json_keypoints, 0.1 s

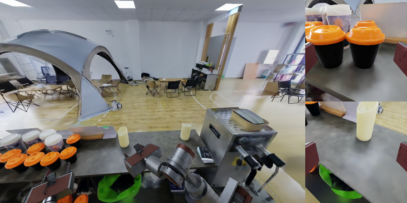R 431 102 189, 68 54 -50, 62 -78 0, 84. L 397 515 92, 88 47 -6, 47 -88 0, 84. Base. Camera 49 1 678, 90 0 -44, 0 -100 0
{"right": {"points": [349.7, 37.2, 249.0, 399.0, 142.7, 189.5, 463.7, 61.2, 189.4]}, "left": {"points": [291.7, 458.3, 99.4, 421.9, 468.9, 92.0, 372.9, 560.6, 92.4]}, "base": [0.0, 0.0, 0.000]}

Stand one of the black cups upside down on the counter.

{"right": {"points": [349.8, 37.1, 249.2, 399.0, 142.7, 189.7, 463.8, 61.3, 189.7]}, "left": {"points": [291.8, 458.3, 99.6, 421.9, 468.9, 92.1, 373.0, 560.6, 92.6]}, "base": [8.3, -5.1, 0.000]}
